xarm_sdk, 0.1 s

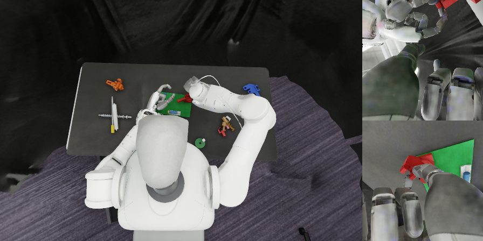R 517 -134 84, 13 -24 -96, -92 -39 -3, 10, tips -34 -89 192, -33 -105 191, -17 -77 100, 3 -78 93, 23 -84 83. L 503 -15 129, 40 -91 -4, 91 41 -4, 34, tips -46 73 199, -44 116 198, -20 75 101, 1 77 96, 18 80 85. Camera -9 -42 1240, 30 -2 -95, -2 -100 1
right.set_servo_cartesian([516.8, -133.8, 83.7, -178.4, -15.5, -67.6])
right.set_gripper_position(87)
right.move_thumb(-34.3, -89.3, 191.8)
right.move_index(-33.3, -105.1, 191.2)
right.move_middle(-17.2, -77.3, 99.8)
right.move_ring(2.7, -78.4, 93.2)
right.move_little(22.6, -83.7, 83.4)
left.set_servo_cartesian([502.6, -15.1, 128.9, -139.5, 86.7, 154.4])
left.set_gripper_position(300)
left.move_thumb(-45.9, 73.4, 198.5)
left.move_index(-43.8, 115.8, 198.5)
left.move_middle(-19.7, 74.9, 100.6)
left.move_ring(0.8, 77.0, 95.7)
left.move_little(18.0, 80.4, 85.3)

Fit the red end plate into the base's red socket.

right.set_servo_cartesian([516.8, -134.4, 80.6, -178.6, -14.9, -67.5])
right.set_gripper_position(0)
right.move_thumb(-34.4, -89.1, 191.9)
right.move_index(-33.2, -105.1, 191.1)
left.set_servo_cartesian([502.7, -15.0, 129.0, -139.3, 86.7, 154.6])
left.set_gripper_position(322)
left.move_thumb(-45.7, 73.8, 198.4)
left.move_index(-43.6, 115.2, 198.3)
